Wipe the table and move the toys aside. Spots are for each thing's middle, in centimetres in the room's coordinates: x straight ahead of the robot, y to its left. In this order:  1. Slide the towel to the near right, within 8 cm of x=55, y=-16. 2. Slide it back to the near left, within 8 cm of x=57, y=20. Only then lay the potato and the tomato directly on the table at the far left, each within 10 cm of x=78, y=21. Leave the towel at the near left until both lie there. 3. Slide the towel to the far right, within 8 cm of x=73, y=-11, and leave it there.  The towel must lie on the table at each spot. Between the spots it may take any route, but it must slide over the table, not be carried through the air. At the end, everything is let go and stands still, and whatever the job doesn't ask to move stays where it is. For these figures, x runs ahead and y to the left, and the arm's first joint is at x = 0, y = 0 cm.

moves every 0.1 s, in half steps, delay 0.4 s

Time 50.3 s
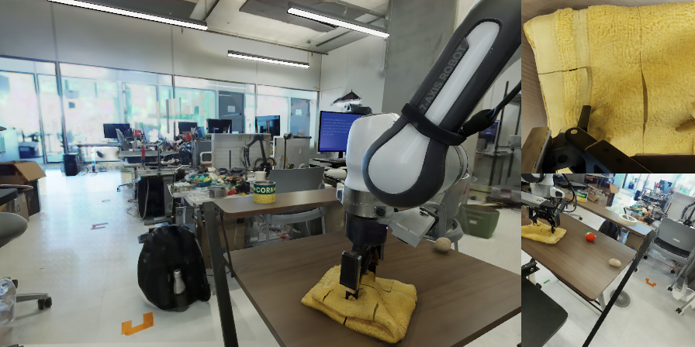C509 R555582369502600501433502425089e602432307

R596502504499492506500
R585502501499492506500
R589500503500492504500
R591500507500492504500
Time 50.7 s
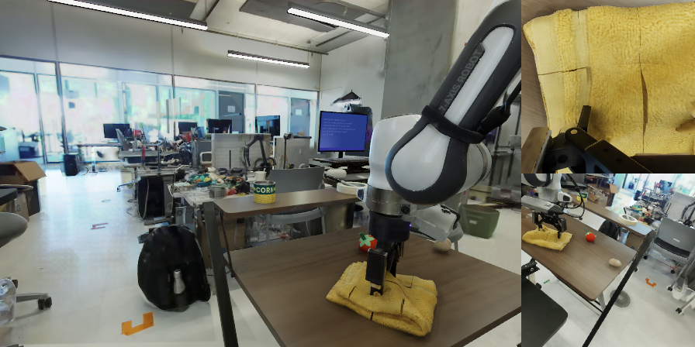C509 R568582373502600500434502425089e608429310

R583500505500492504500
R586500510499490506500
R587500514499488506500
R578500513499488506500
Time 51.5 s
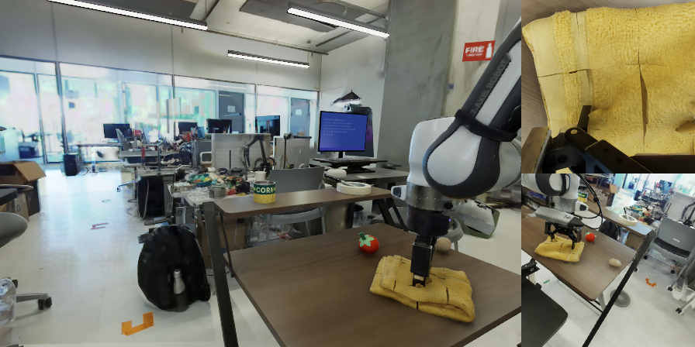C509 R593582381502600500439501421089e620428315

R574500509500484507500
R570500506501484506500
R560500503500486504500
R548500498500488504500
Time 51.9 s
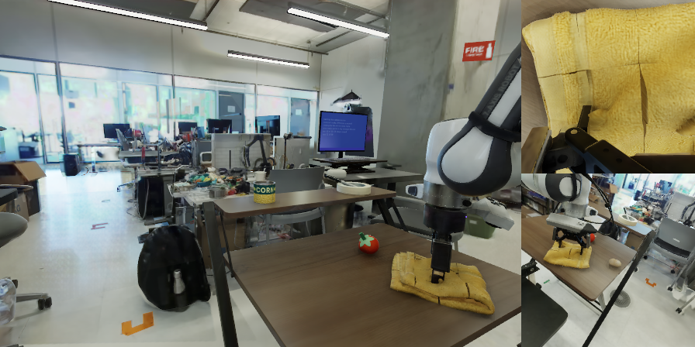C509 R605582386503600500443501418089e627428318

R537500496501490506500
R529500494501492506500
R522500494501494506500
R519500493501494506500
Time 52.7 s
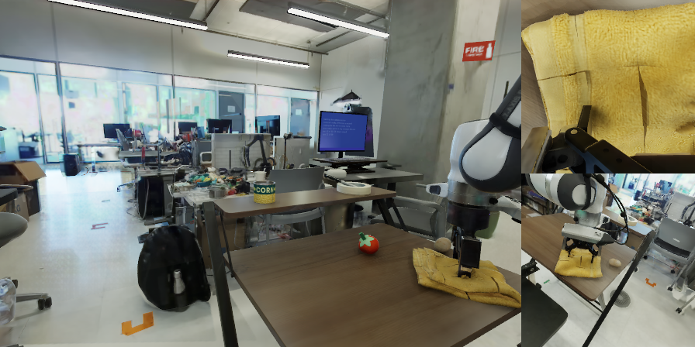C509 R619582390502600499449500414089e636428320

R512498493500494504500
R506498491501496506500
R503498489501496506500
R501498490501496506500
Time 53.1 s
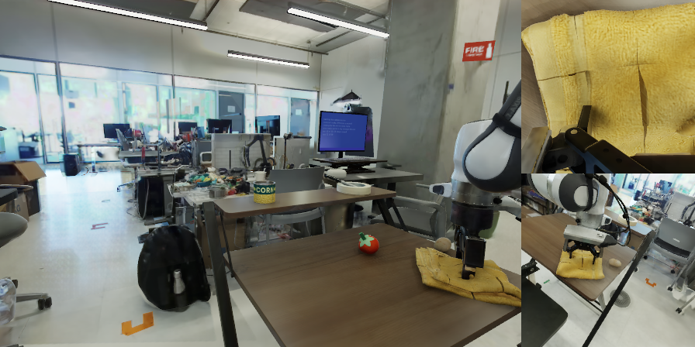C509 R621582390502600499450500413089e637428320

R501498490500496504500
R501498490
R501498490
R499500491
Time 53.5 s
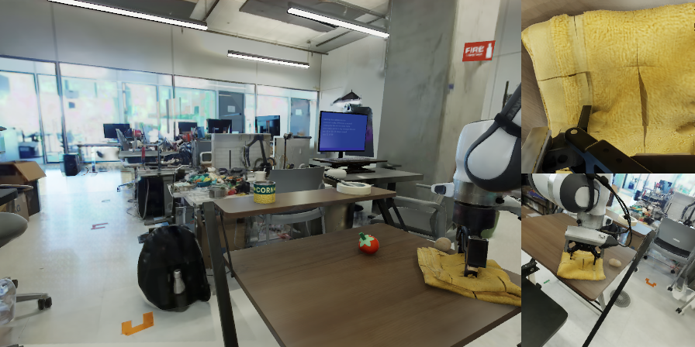C509 R622582390502600499450500413089e638428320

R499500491
R499500494
R498500497
hold
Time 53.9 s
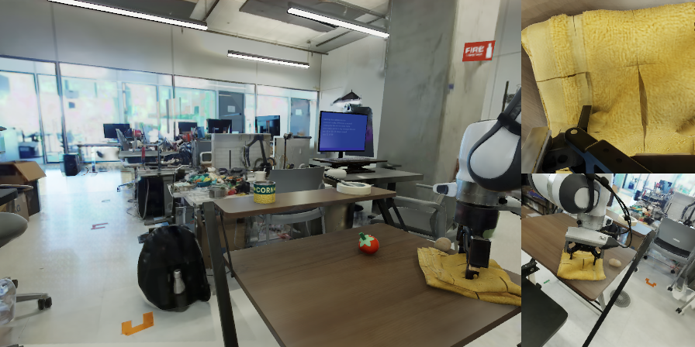C509 R622582390500600500452500412089e639427320

hold
hold
hold
hold
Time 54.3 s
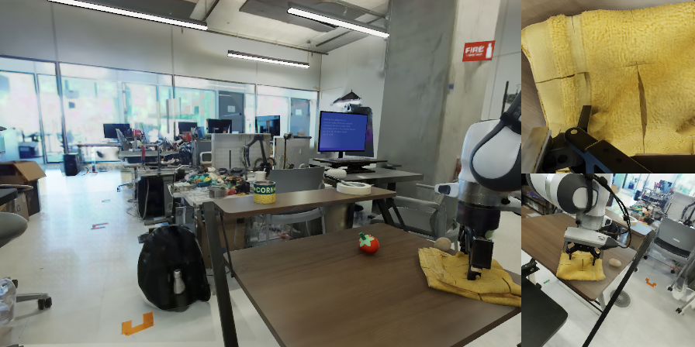C509 R622582389500600500452500412089e639427320

R486500497
R474500492
R454500484
R436500476502500499500
R419500468
R409500463502500499500
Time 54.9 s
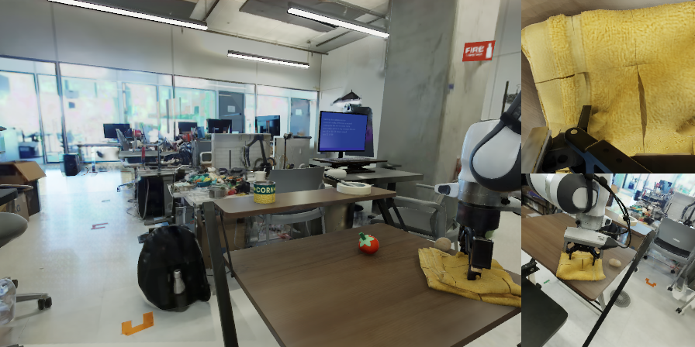C509 R622582389500600500452500412089e639427320

R424502469
R426502468502500499500
R427502470
R434502473502500499500
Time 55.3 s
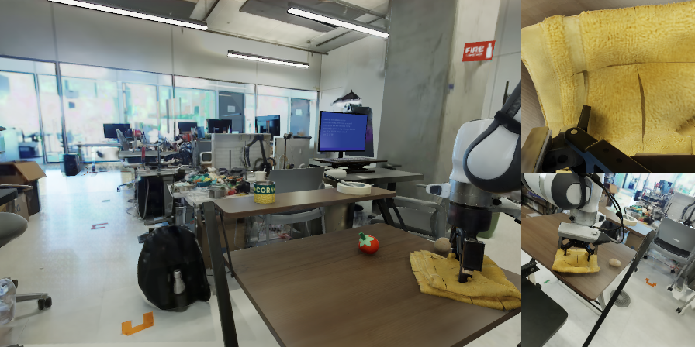C509 R612582385500600499453499412089e635426319

R425502474
R416502474
R424502479
R417502481
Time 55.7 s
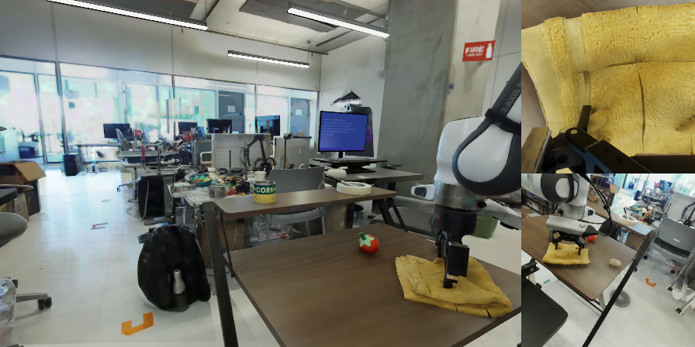C509 R601582380500600499455499411089e629426317

R413504486
R422504492
R415504492
R410506492
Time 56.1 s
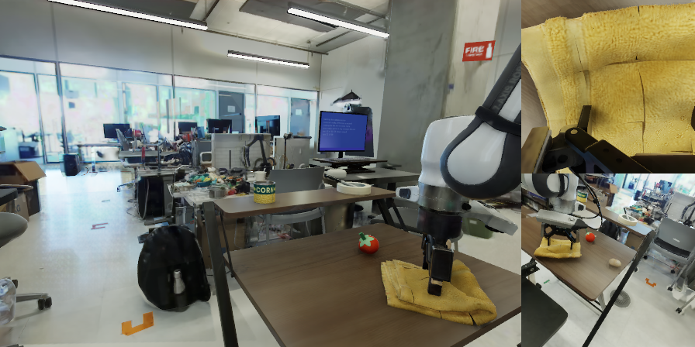C509 R589581375500600499456499410089e623425315

R420508496
R416508493
R411508489
R419508491
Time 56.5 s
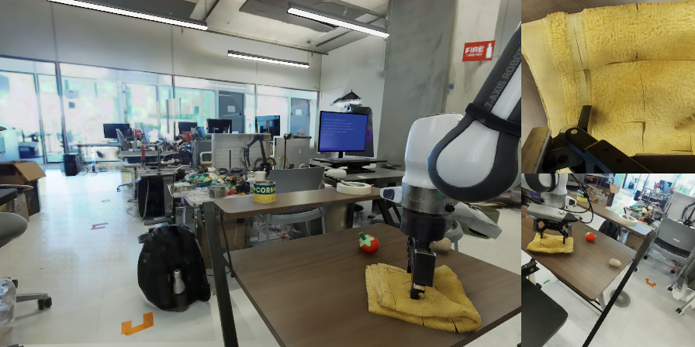C509 R578581371499600500456500410089e617426312

R417508488
R420508488
R425510490
R433510494
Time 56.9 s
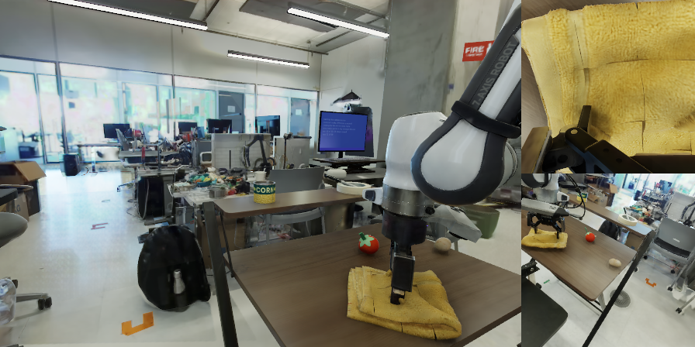C509 R566581367499600500456500410089e612427310

R442510498
R452510502
R460508504
R465508505
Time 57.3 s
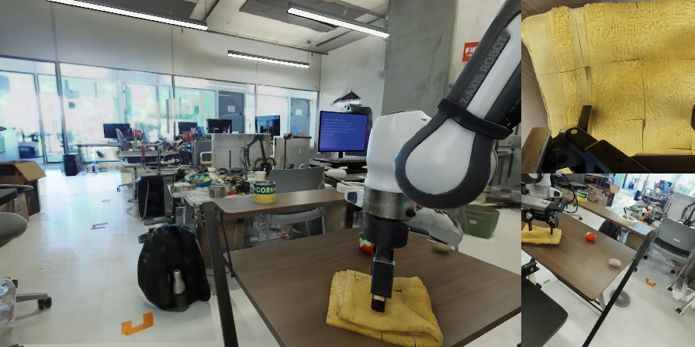C509 R556581363500600500456500410089e607428308

R468508506
R470508505
R468508506
R467508504
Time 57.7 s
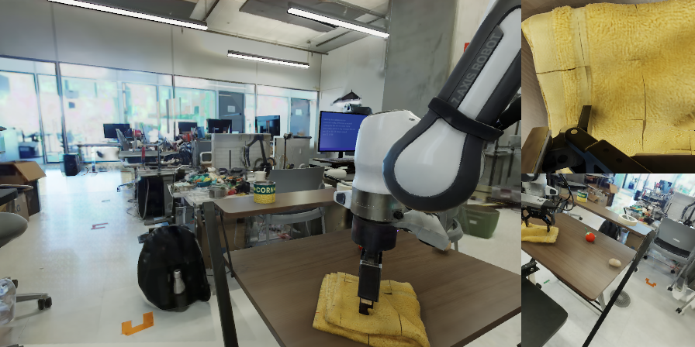C509 R551581361500600500456500410089e604429307

R471508506
R476508508
R482508509
R485508509
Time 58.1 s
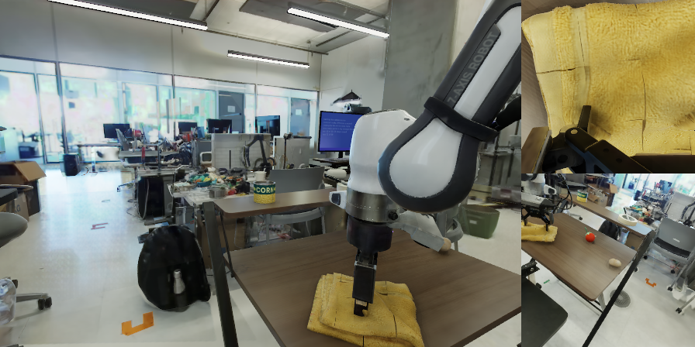C509 R549581360500600500456500410089e603429306

R486508511
R487508510
R491508508
R497508507
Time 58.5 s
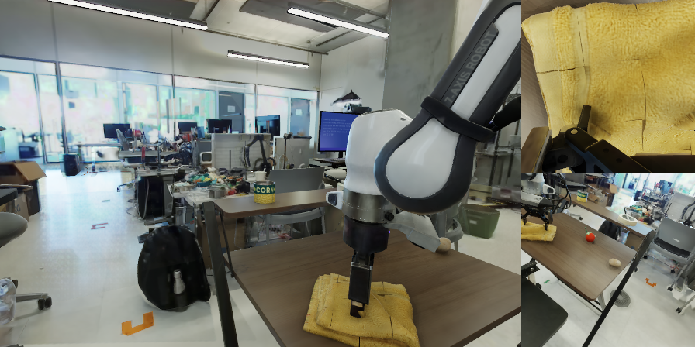C509 R547581360500600500456500410089e602430306

R500506504
R503504501
R504504500
R504502500
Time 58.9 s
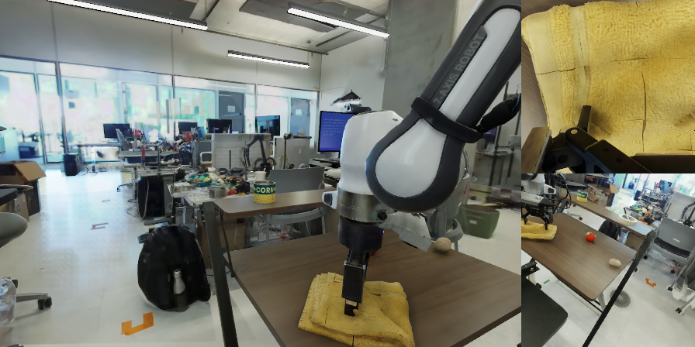C509 R545581361500600500454500411089e602431306

R504502500
R504502500
R504502500
R504502500
R504502500
R503502498
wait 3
R503470498
R503440498
R503408498
R502380496
R517388504500508500500
R531408512501518502500
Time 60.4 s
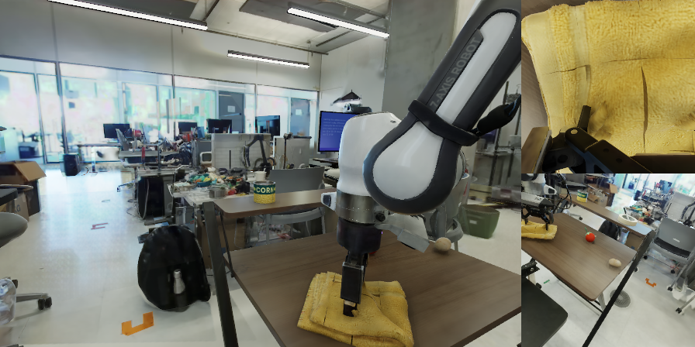C509 R545582362500600500454500411089e602431305

R555434525503532501500
R570454534503542501500
R579462543504546502500
R577462549505548504500
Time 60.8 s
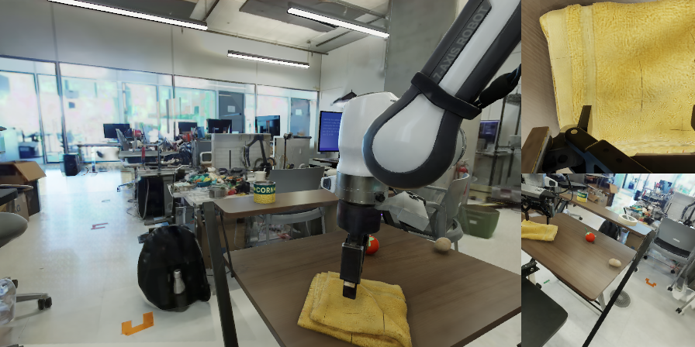C509 R546571364500600501452501413089e604426304

R560462540506538506500
R559462541506538506500
R559462541508540505500
R549462538508536505500
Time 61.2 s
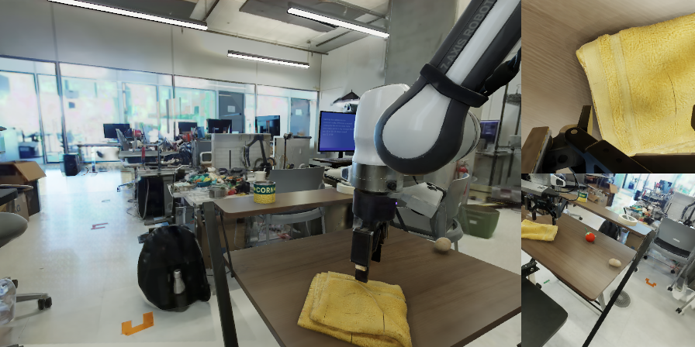C509 R558570370502600502434503425089e607423304

R554464542508536505500
R558464544506538506500
R550466539506534506500
R555468543506536506500
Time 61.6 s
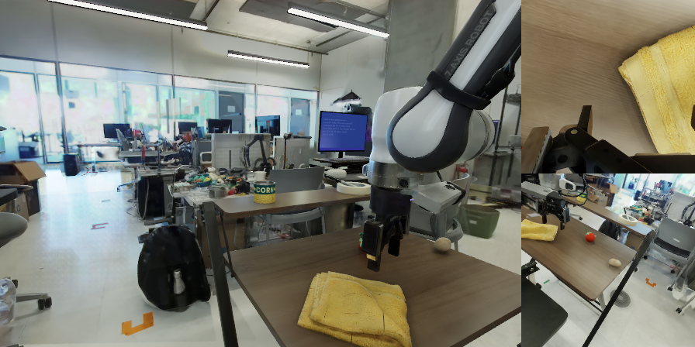C509 R568570378503600504421504439089e609422305

R557468547509540506500
R547470541507536507500
R550474547509536506500
R554476549508538505500
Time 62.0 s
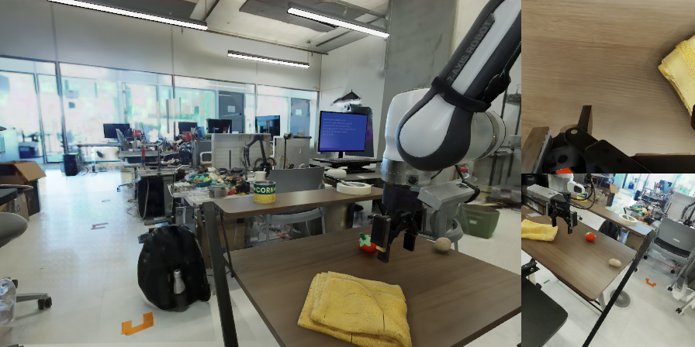C509 R578569384503600505412505453089e611422307

R547478546508534505500
R550482551508536505500
R550486558508540505500
R542488556508536505500
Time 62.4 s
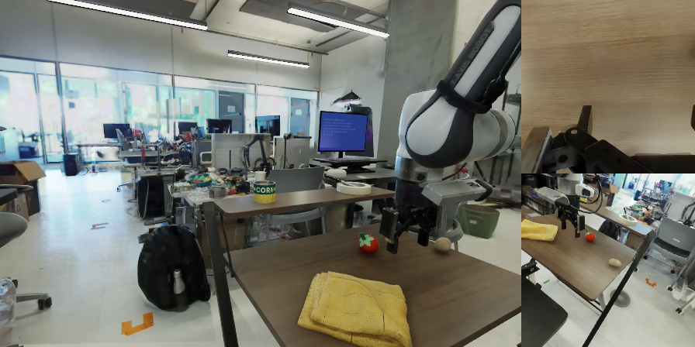C509 R588568391504600507404506471089e614422308

R548490562508536505500
R550492565508538505500
R544490560506534506500
R548492562506536506500
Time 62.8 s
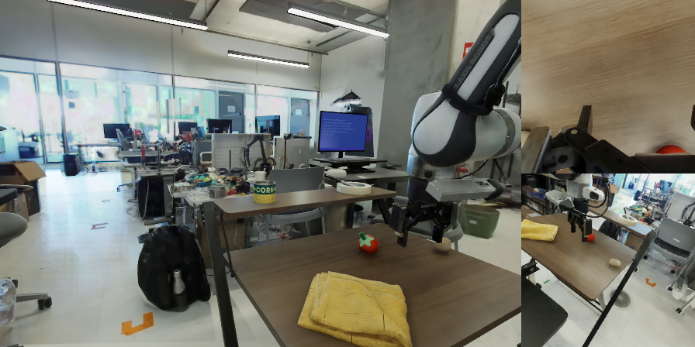C509 R598568397505599509401506489089e616423310

R552492564506540506500
R543492558505536504500
R547494560505536504500
R551496563505538504500
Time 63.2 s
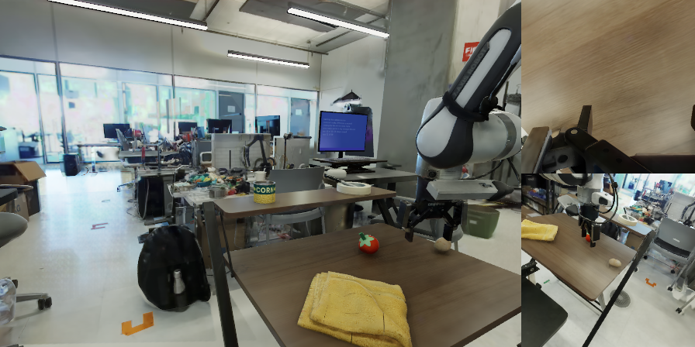C509 R608569404506599511400506507089e617426313

R544496555503536505500
R546498556503536505500
R544498555503536505500
R538498554503534505500
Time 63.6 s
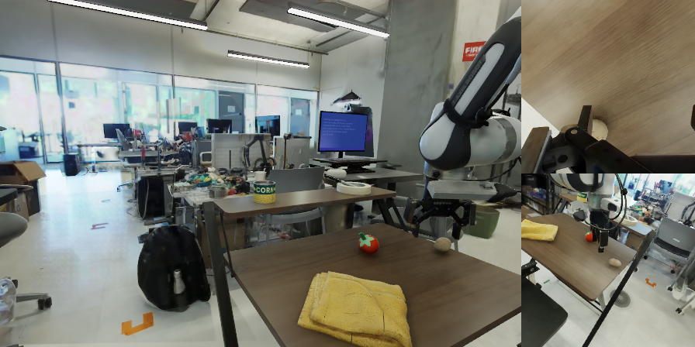C509 R617570411508599513403505525089e619430316

R522494543502526503500
R516494537502526503500
R511494533502526503500
R510492531501526506500
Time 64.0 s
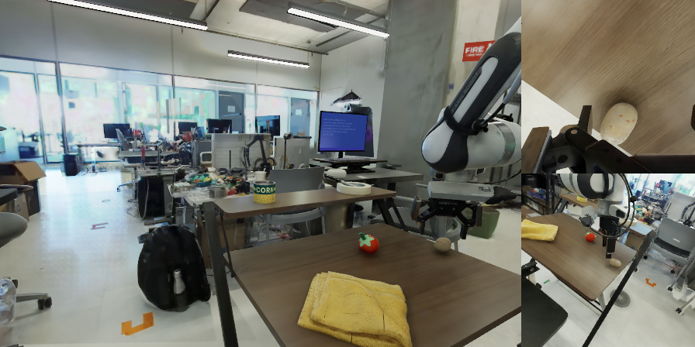C509 R626572418510599513409503542089e621434319

R509492530500522504500
R507490526500520504500
R506490525500518504500
R505490523500518504500
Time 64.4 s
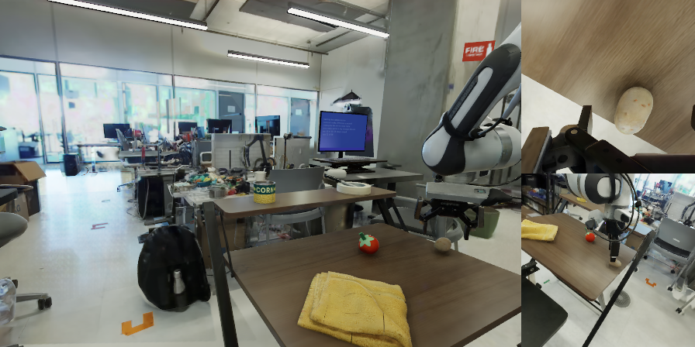C509 R630573421511598513415503552089e621437321

R505492523500516504500
R504490521500516504500
R500488519500512504500
R495486515500508504500
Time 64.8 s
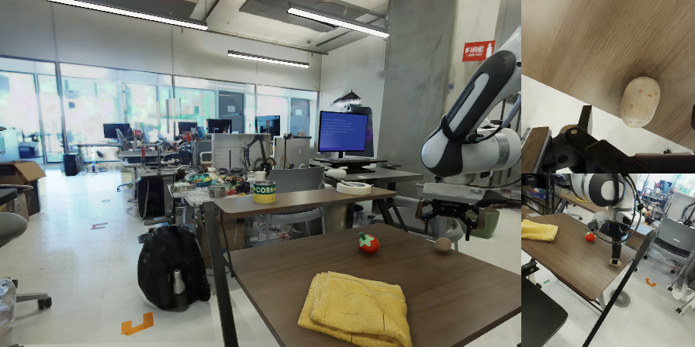C509 R633574423512598513420502559089e621440322

R491484512500504504500
R490484511
R490482511
R492484510
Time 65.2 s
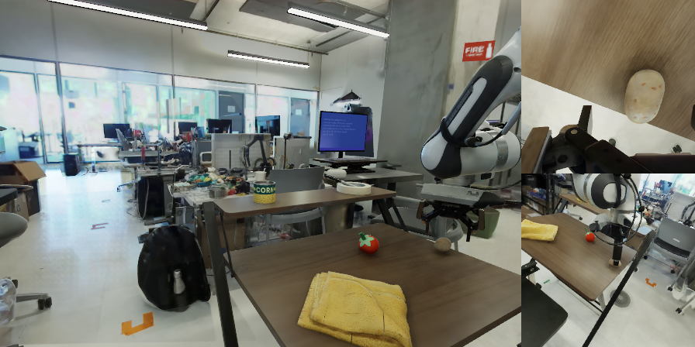C509 R635575424513598513423502563089e621441322

R494488506
R496492500
R495496496
R494498494
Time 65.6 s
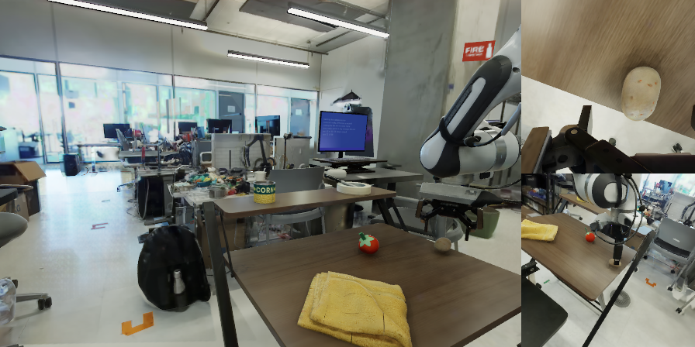C509 R634574426513598514423501564089e621442322

R494498494
R497496495
R500496496
R502496496
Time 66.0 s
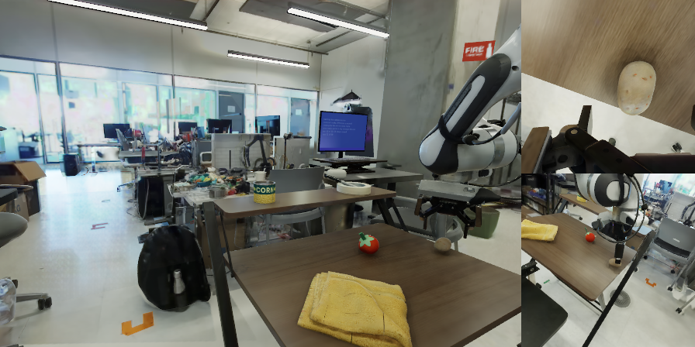C509 R634573426512598513424501564089e622442322

R501498494
R501500494
R501502494
R502502496
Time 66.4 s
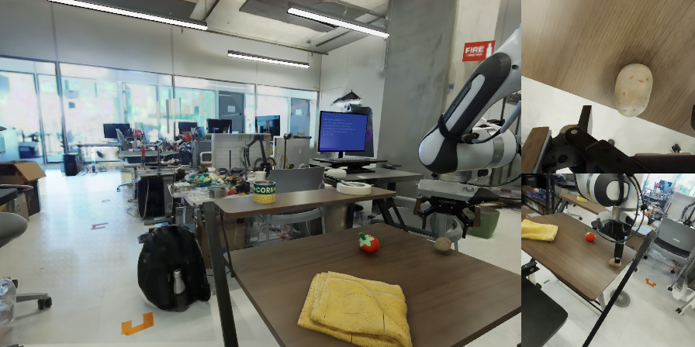C509 R633573427511598513424500565089e622441322

hold
hold
hold
hold
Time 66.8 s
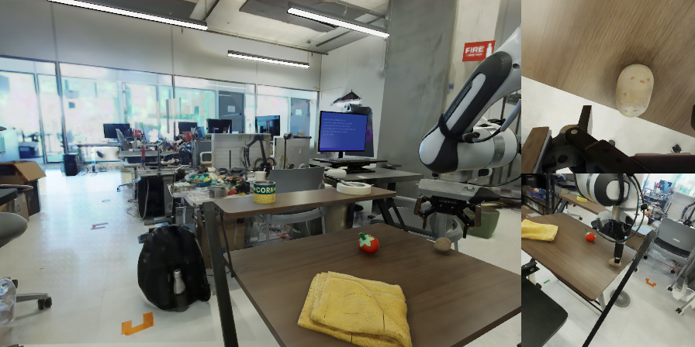C509 R633573426511599513424500565089e622441322

R499516498500504500482
R496534498500508500482
R496546498502508499485
R498556501502506499500
R500552507
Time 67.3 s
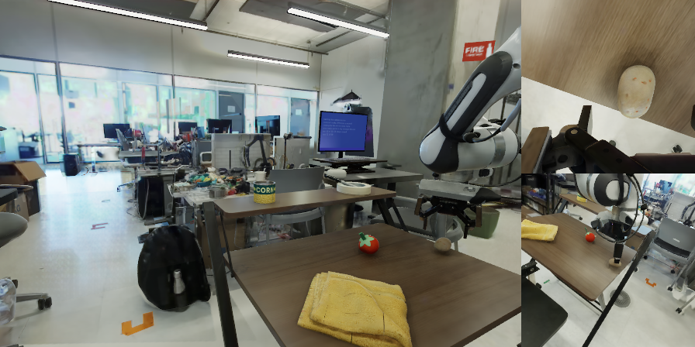C509 R633573426511599513424500565086e622441322

R501544513
R501534521504502500500
R499526524506502501500
R500520526507502500460
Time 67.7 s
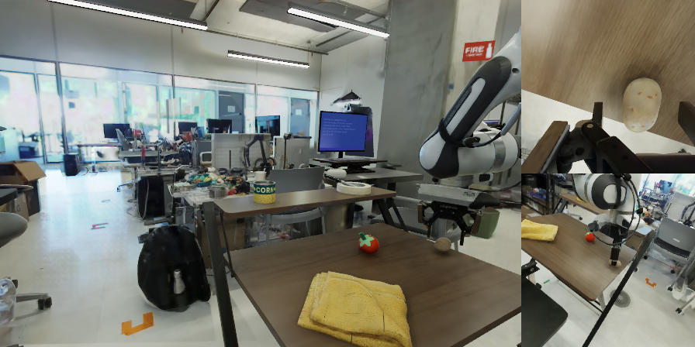C509 R633578423511599510425502566070e622443323

R500518526507502500460
R499518524506502499460
R498518523504502500460
R498518523504502500460
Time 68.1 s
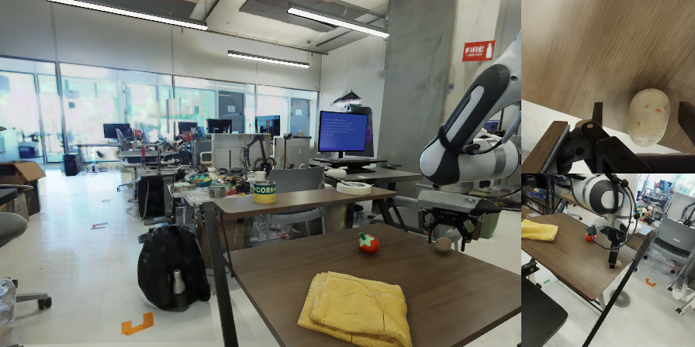C509 R633580422512599510425502566068e621444323

R500516519504502500463
R502512515504502500473
R503508508502502499473
R504508502500500500473
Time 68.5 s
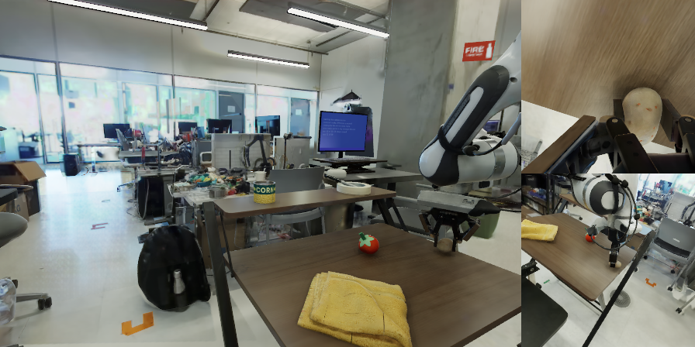C509 R633581423511599511425501567028e622445324

R503508498
R504508495
R503508493
R503508493
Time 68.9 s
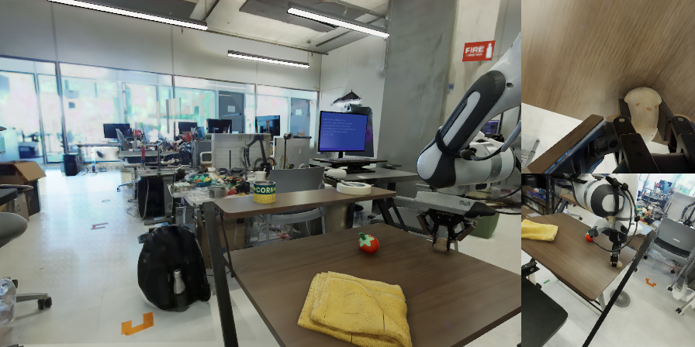C509 R632581426511598513426499567028e622447324

R503486493
R503464493
R489430490
R474400485
R474404481
R478424472
R491448466492500498490
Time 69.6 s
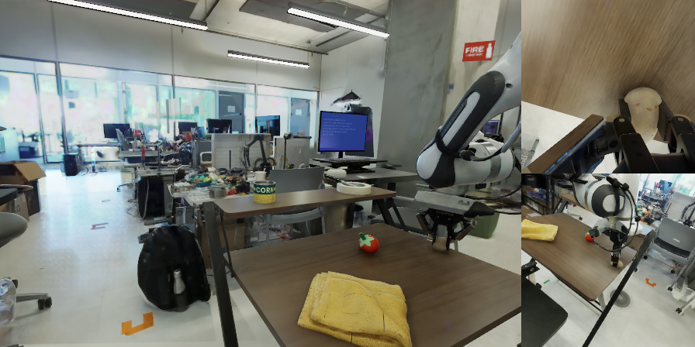C509 R633581427511598514426499567028e621446324

R501468464493502497490
R507474465493502497490
R506474468493500497490
R504474472494500499490
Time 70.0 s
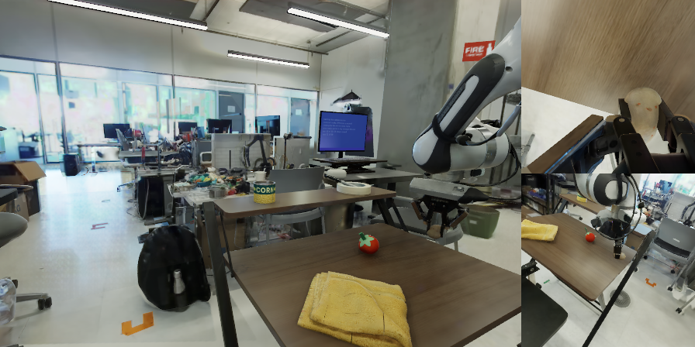C509 R629572429510598516426497567028e620442322

R502478477
R502486485
R502496492
R501502497
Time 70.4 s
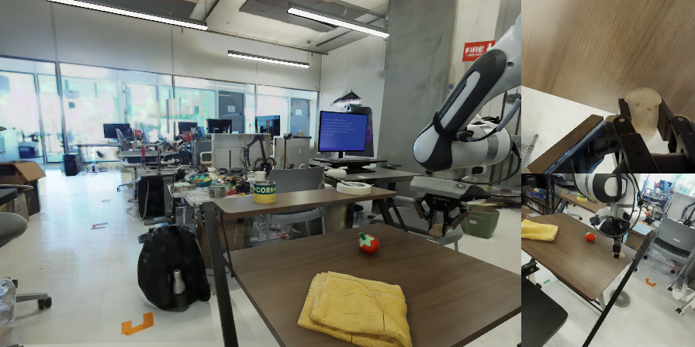C509 R629570427511598514426499567028e620440321

R501506502
R499506506
R500506507
R498504508
